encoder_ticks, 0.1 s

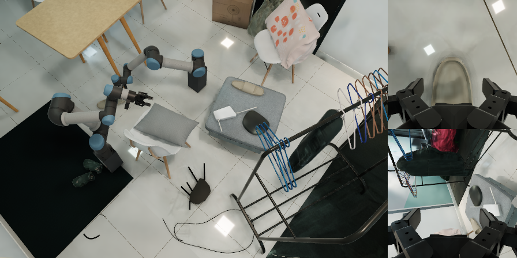R joints -140 -114 103 -150 -95 92, 291 -207 940, 77 54 -33, -27 -19 -94, 85. L joints -315 -19 62 227 -90 -195, -457 -54 93, 0 0 -100, 87 -50 0, 85. Camera 1166 -756 2529, -30 33 -90, 75 67 0
459,752,3223,344,970,3094,85,-1534,1828,2756,4633,1026,-168,85

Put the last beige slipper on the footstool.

459,752,3223,344,970,3094,85,-1536,1877,2730,4609,1026,-177,85
